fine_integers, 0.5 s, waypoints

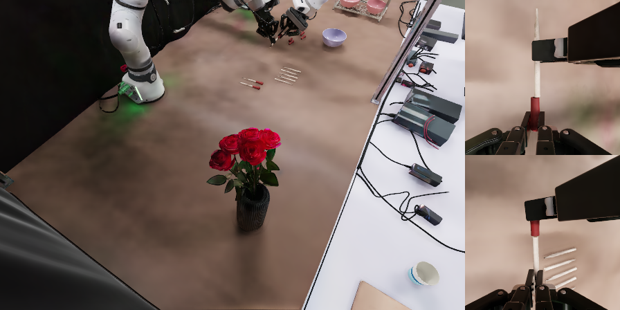R 393 20 120, 54 1 -84, 84 2 54, 5. L 403 102 113, -55 -10 -83, -83 -2 55, 12. Camera 847 -1140 869, -29 48 -83, 86 51 0
39257,1999,12019,18783,19174,5692,503,40254,10219,11339,18979,-18105,-4629,1208

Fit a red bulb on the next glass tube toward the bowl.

39254,1999,12003,18815,19168,5694,6,40062,10225,11590,18986,-18128,-4609,0
